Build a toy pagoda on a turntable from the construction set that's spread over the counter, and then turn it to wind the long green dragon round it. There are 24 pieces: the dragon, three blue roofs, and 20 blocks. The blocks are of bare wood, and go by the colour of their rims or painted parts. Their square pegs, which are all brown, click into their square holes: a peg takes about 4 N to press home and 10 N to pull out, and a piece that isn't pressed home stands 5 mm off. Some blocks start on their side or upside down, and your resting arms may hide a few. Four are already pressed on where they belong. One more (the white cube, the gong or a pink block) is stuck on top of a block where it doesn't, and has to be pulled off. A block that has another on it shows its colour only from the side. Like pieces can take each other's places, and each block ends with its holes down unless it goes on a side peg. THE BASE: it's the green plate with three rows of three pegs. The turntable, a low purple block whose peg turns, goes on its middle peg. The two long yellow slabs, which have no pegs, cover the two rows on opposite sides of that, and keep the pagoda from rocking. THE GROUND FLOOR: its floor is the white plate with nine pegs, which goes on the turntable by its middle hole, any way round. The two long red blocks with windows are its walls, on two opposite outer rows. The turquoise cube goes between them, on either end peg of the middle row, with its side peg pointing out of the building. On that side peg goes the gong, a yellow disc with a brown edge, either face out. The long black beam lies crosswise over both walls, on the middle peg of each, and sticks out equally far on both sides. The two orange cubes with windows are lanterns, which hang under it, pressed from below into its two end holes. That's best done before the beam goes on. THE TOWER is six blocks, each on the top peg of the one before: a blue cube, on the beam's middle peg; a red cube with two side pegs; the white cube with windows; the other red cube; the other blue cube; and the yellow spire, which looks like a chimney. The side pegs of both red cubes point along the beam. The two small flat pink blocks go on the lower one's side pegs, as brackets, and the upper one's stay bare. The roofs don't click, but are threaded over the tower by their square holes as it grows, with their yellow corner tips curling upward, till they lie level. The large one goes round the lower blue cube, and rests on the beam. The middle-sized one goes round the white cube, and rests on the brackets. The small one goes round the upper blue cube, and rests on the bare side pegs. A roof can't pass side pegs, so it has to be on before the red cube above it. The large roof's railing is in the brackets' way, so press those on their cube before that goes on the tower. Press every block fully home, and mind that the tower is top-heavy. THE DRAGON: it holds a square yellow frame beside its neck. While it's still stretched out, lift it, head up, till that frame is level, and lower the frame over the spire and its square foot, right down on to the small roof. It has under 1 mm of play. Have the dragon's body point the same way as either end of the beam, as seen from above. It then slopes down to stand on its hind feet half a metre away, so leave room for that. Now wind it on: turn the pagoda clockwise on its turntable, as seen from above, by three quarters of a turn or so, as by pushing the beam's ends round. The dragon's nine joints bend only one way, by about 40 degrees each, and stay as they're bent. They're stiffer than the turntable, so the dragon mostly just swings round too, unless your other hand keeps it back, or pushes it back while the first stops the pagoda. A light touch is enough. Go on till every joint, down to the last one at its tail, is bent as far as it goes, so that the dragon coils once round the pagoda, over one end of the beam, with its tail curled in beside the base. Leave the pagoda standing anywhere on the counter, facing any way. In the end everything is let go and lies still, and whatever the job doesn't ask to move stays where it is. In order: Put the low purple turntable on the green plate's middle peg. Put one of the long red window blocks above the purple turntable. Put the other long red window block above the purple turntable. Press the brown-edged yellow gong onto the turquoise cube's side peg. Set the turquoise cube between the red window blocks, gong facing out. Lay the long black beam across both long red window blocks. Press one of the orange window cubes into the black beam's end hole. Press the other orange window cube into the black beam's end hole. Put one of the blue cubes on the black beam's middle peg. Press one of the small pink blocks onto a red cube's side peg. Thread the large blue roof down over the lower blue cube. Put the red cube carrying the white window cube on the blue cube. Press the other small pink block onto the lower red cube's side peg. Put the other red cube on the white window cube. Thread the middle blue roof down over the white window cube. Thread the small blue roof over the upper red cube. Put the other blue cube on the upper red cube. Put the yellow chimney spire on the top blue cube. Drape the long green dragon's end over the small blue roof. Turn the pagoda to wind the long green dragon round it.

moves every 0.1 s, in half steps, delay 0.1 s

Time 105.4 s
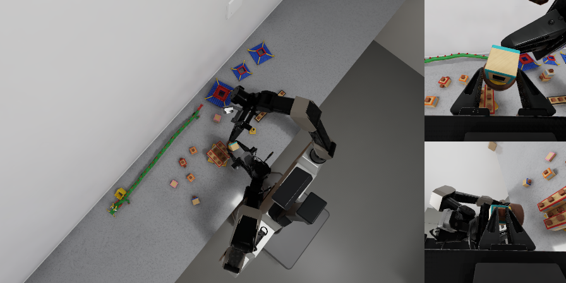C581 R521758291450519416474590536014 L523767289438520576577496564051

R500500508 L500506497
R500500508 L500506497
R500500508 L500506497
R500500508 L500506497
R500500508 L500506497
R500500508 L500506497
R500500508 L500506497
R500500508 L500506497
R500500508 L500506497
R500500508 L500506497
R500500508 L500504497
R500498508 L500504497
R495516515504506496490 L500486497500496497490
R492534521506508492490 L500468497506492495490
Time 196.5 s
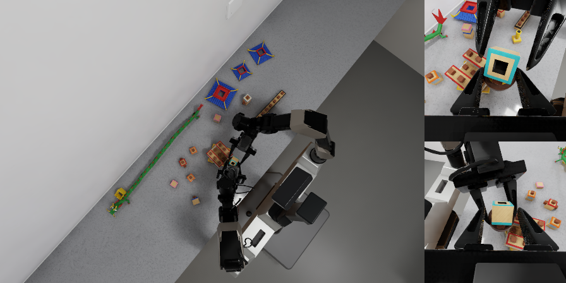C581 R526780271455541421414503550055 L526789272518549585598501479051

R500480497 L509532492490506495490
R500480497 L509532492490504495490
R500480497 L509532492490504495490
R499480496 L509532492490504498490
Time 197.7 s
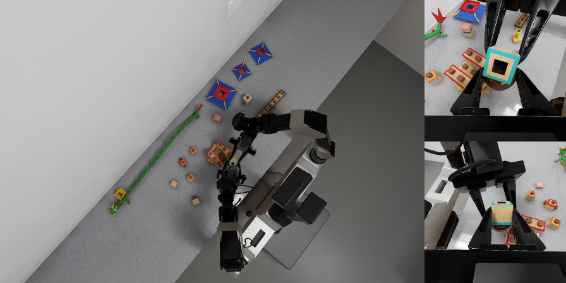C581 R526780271455541420414504550031 L526789272518549586598501479051

R508458509500498506490 L510530494490506495490
R506452510498500507490 L509532492490506495490
R502460509498500507490 L509532492489504497490
R500470503498500507490 L508532491489504497490
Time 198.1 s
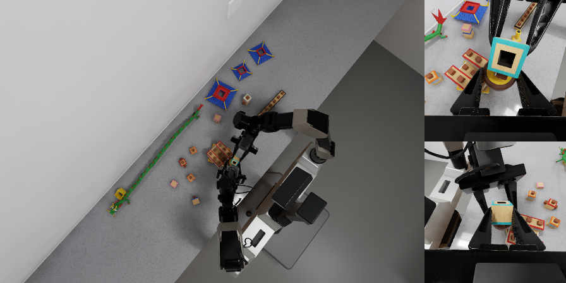C581 R528776272456542420413504550031 L527789272518549586598501479051

R500476500498498507490 L509532492492504497490
R501478499498498507490 L507530493492504497490
R501478499497500505490 L509532492492504497490
R500478500497500505490 L509532492490506495490
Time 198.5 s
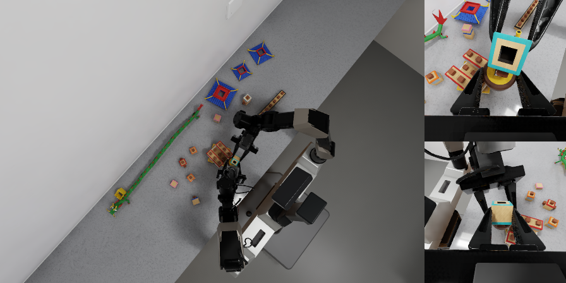C581 R528776272456541420413503550031 L526789272518548586598501479051

R500476500498498507490 L509532492489506497490
R500476500498498507490 L507532493489504497490
R500478500497500505490 L507532493492504497490
R500478500497500505490 L509530492492504497490
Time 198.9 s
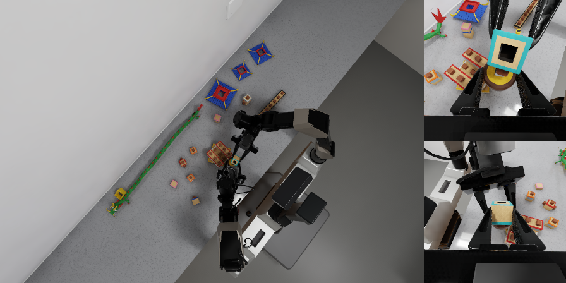C581 R528776272456541420413503549031 L527789272518549585598501479051

R500478500497500505490 L509532492490504495490
R499478499498500507490 L509532492489504497490
R499478499498498507490 L509532492490504498490
R500476500498498507490 L509532492492506497490
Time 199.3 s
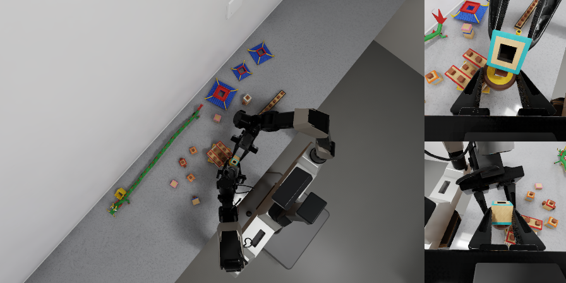C581 R527776272456541420413503550031 L526789272517549585598501479051

R501478499497500505490 L509532492490506495490
R501478499497500505490 L509532492490504495490
R501478499498498507490 L509532492490504495490
R500476500498498507490 L509534492490504498490
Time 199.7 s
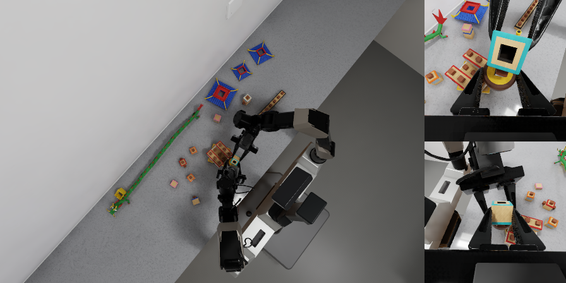C581 R528776272456541420413503550031 L526789272518548586598501479051

R499476499498500507490 L500534479487500488490
R500478500 L494536466480496478490
R501478499 L483536456478492472490
R501478499498498507490 L477532453478492469490
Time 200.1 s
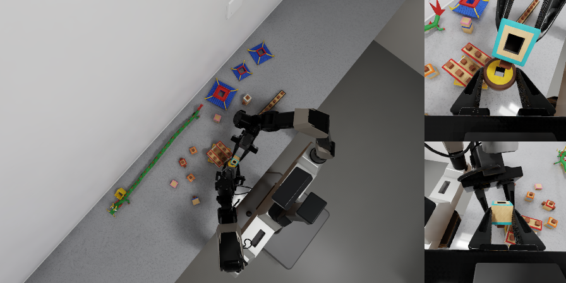C581 R528775272456541420413503550031 L525790269520551584598490483051

R500478500497498505490 L473530449475490466490
R499478499 L471530446474486464490
R500478500 L467530441473484460490
R500478500 L463530437470482454490
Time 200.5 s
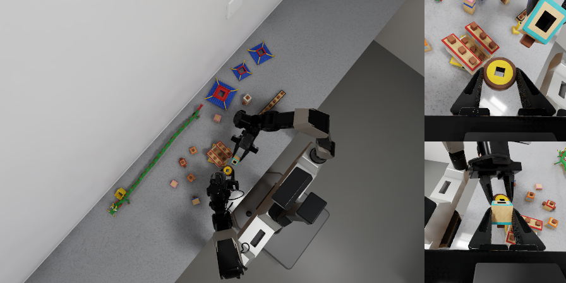C581 R528775272456541420413503549031 L519792260525556579594466495051

R488484487505504514490 L454530436469480450490
R477490475510506523490 L450530438468478449490
R469498453515508532490 L445530442466476447490
R462502440519510539490 L446526449468476446490
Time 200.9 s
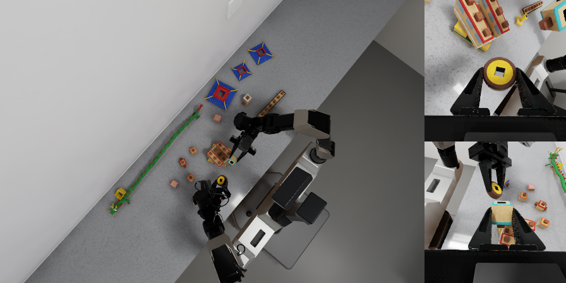C581 R522778270446542427417489555031 L511794249534561572577438515051

R459504430522510542490 L445526456468476446490
R456506427523512544490 L444530458466476444490
R452510425523512544490 L443530465468474443490
R452514422523510544490 L441530470468474443490
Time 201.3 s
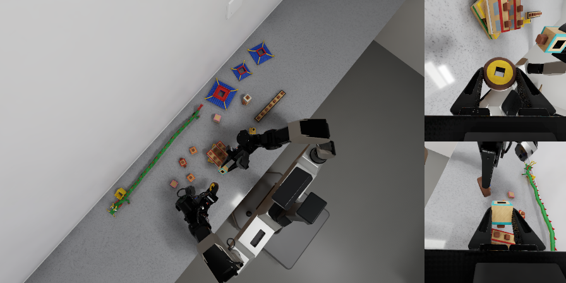C581 R512782259427536443432456559031 L501795242544560567550422537051

R451514423523512544490 L441532475468474440490
R451512423523512544490 L439532479468474440490
R455510425522510542490 L437532484468476440490
R456508429519510539490 L437532486470476439490
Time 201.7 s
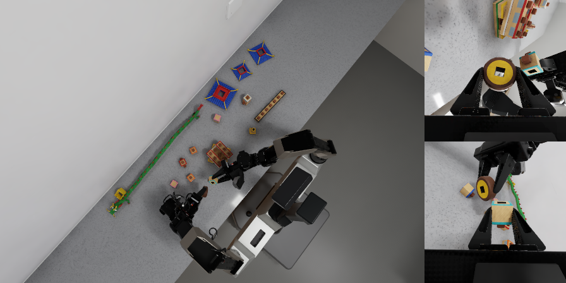C581 R502789247413524458455429554031 L490796238553557563516420558051

R464502441514508533490 L440534492472476442490
R470492452510504529490 L442536492474476443490
R474488462510504526490 L469530495480480456490
R475482466508504525490 L490524498486486467490
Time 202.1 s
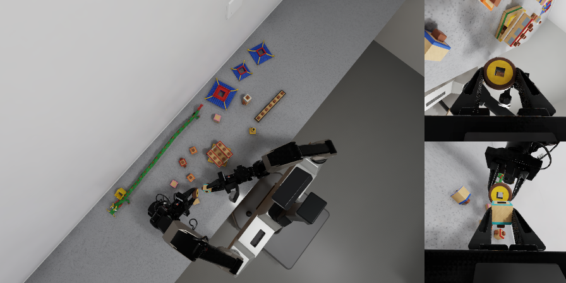C581 R495794239407513466471416546031 L480798237560550562487430570051

R486478475502500517490 L516512499493492477490
R495476483498498510490 L527508503497494484490
R499470493495498507490 L523506501498496489490
R498466494497498508490 L517504501499498490490
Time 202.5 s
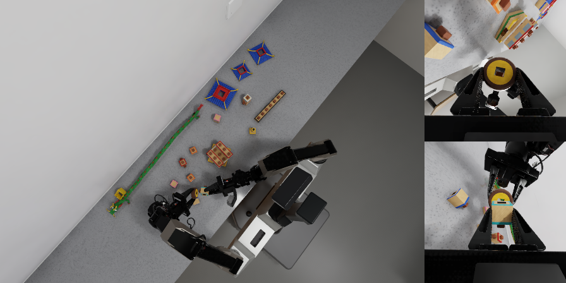C581 R493795237406511468475414544031 L482799237561549562481433572051

R499466493497496508490 L508506500499498490490
R499466493495496507490 L508508500498498489490
R499468493495498507490 L506508500498498489490
R499468493497498508490 L506510500498498489490
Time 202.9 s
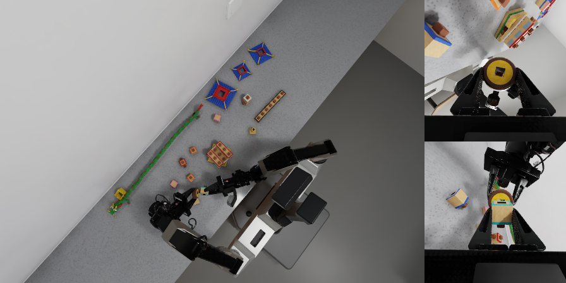C581 R493795237406510468476414544031 L482798237561549562481433572051

R499468493497496508490 L506510500498498489490
R499470493495496507490 L506510500498496489490
R499470493497498505490 L506510500498496489490
R498470494497498505490 L506510500501498489490
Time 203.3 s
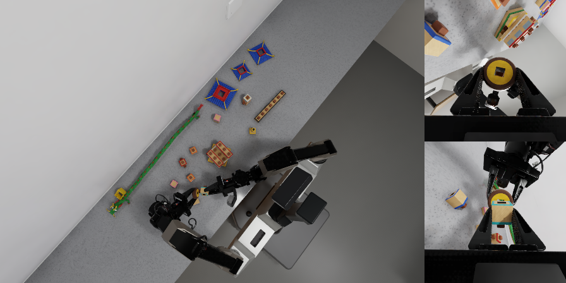C581 R493795237406510468476414545031 L482798237561549562481433572051

R499470493497496505490 L507510499501498489490
R499470493495496507490 L507510499498498489490
R500470494495498507490 L506510500498496489490
R500470494497498505490 L506510500498496489490
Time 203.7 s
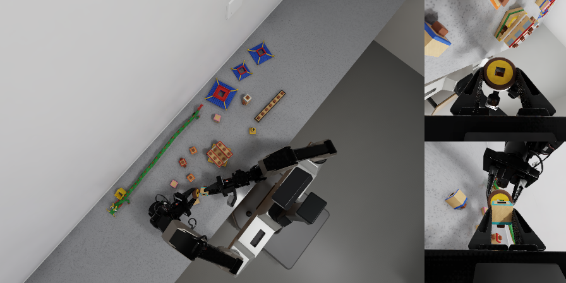C581 R493794237406510468476414545031 L482798237561549562481433571051

R499472493497496505490 L506510500498498489490
R499470493497496508490 L506510500498498489490
R500470494497498508490 L506510500498496489490
R500472494497498505490 L506510500498496489490
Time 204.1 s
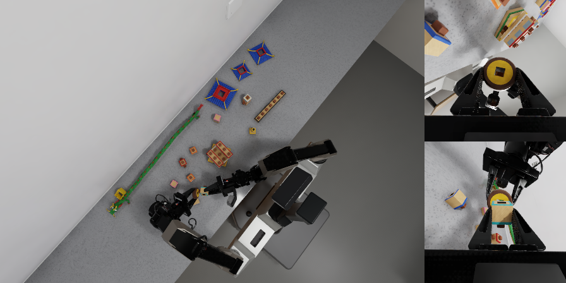C581 R493794237406509468477414545031 L482798237561549562481433572051

R499472493497496505490 L506510500498498489490
R499472493497496505490 L506510500499498490490
R500472494497498505490 L507512499498498489490
R500472494497498505490 L507510499498498489490
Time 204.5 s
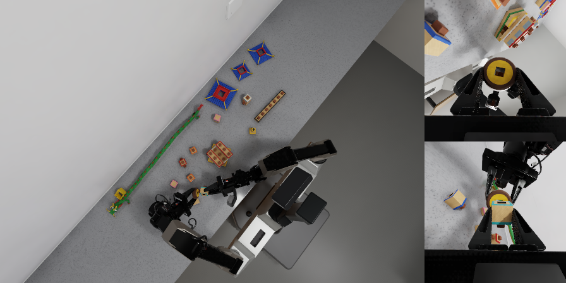C581 R493794237406509468477414545031 L482798237561549562481433572051

R499472493497496505490 L506510500499498487490
R499472493497496505490 L507510507506500489490
R500472494497498505490 L508512515512502489490
R500472494497498505490 L508514512506500489490
R499470493495496507490 L507514505499498487490
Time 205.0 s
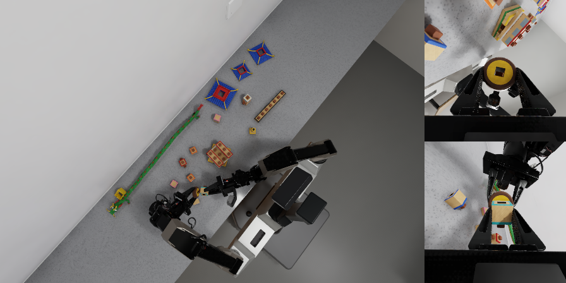C581 R493794237406509468476414545031 L483798238562546563483429568051

R499470493495496507490 L507512502499498487490
R499472493497498505490 L506512500501498489490
R500474494497498505490 L506512500498498489490
R499472493497496505490 L506510500498496489490
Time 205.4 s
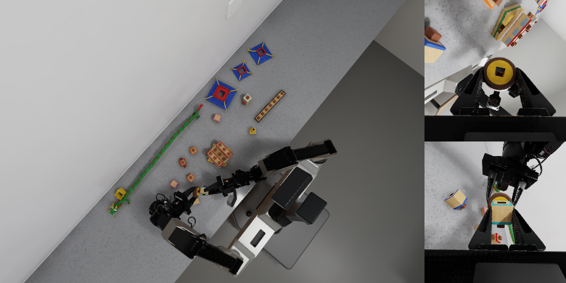C581 R493794237406509468476414545031 L483798238563546563483429568051

R500472492497496505490 L506510500498496489490
R500470494497498505490 L506510500498498489490
R500470494497498505490 L506510500498498489490
R499470493497496508490 L506510500498496489490
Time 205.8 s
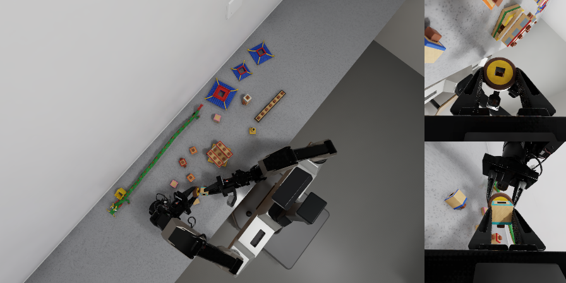C581 R493794237406509468476414545031 L483798238563546563483429568051

R499472493497496508490 L506510500499496490490
R499474493497498505490 L506510500499498490490
R500474494497498505490 L506510500498498489490
R500472492497496505490 L506510500498498489490
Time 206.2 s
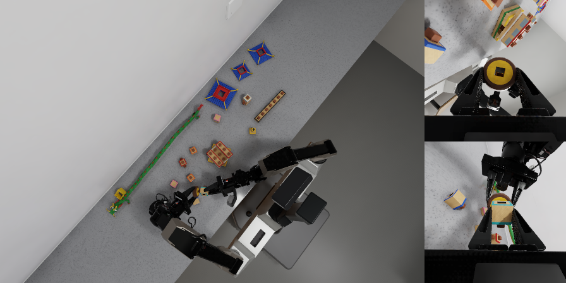C581 R493794237406509468477414545031 L483798239562546564483429568051

R500472492497496505490 L506510500498498489490
R499472493497496505490 L506510500498496489490
R499474493497498505490 L506510500499496487490
R499474493497498505490 L506510500499498487490
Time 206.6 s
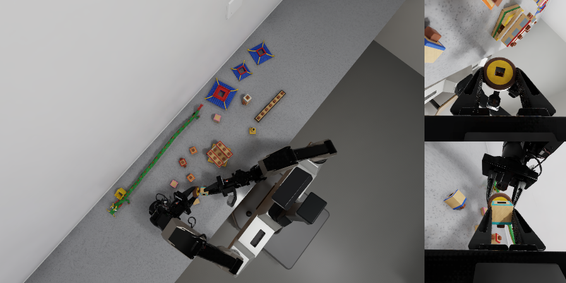C581 R493794237406509468477414545031 L482798239562546564483429568051

R499472493497496505490 L506510500498498489490
R500472492497496505490 L506512500498498489490
R500472494497498505490 L508510500499498490490
R500472494497498505490 L510508502499496490490
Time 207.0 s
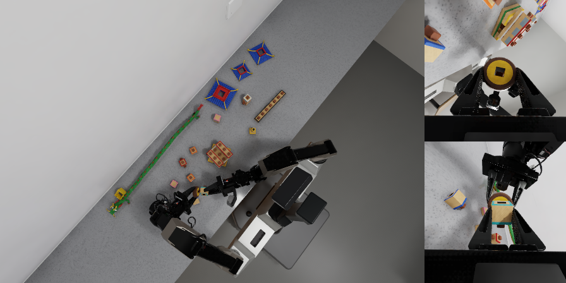C581 R493794237406509468476414545031 L483798239563545563483429568051

R499472493495496507490 L513506499498496489490
R499470493495496507490 L516504497498498489490
R499472493497496505490 L514506501498498489490
R500474494497498505490 L515508505499498490490
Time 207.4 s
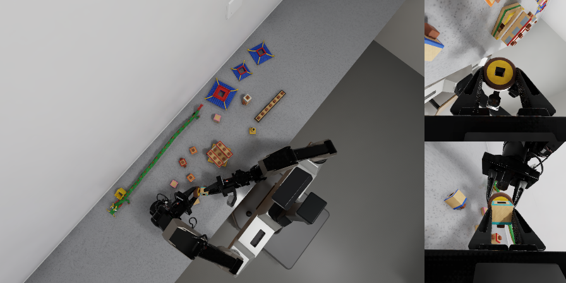C581 R493794237406509468476414545031 L483797238562546564483429568051

R500472494497498505490 L514504504499498490490
R499472493497496505490 L510500499499498487490
R499474493497496505490 L509502495498498486490
R500474494497498505490 L510506491498498486490
